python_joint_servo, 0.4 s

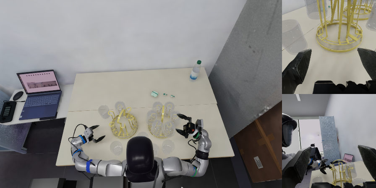R joints -2 -51 -42 -13 91 33 69, 201 -200 333, 25 82 51, 97 -24 -9, 82. L joints -32 78 -70 44 -95 -43 -79, 276 273 87, 52 -79 -31, -85 -53 -6, 81. Camera -129 -6 1128, 55 -1 -83, -6 -100 -3
right.servo_j([-0.029, -0.889, -0.730, -0.227, 1.584, 0.572, 1.212])
right.gripper.move(0.082)
left.servo_j([-0.555, 1.369, -1.215, 0.771, -1.651, -0.744, -1.374])
left.gripper.move(0.081)

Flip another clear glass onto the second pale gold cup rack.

left.servo_j([-0.270, 1.367, -1.152, 0.665, -1.703, -0.977, -1.353])
left.gripper.move(0.082)
